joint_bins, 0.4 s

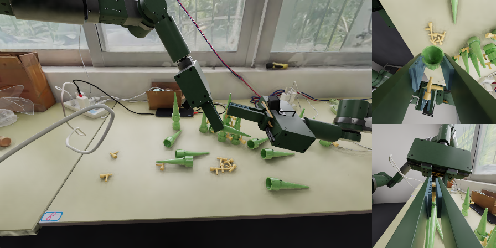R joints 5 41 -10 -110 38 -32 54, 492 -108 175, 7 97 22, 100 -8 2, 6. L joints -46 91 36 -70 4 -68 49, 495 -72 136, -20 -49 -85, 98 -7 -18, 27. Torso joints 371. Base. Head 0 34. Camera 131 -2 377, 83 1 -56, 1 -100 -1

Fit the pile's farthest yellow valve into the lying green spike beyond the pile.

145 130 117 128 121 134 146 7 128 117 123 110 131 151 134 0 128 128 128 128 128 128
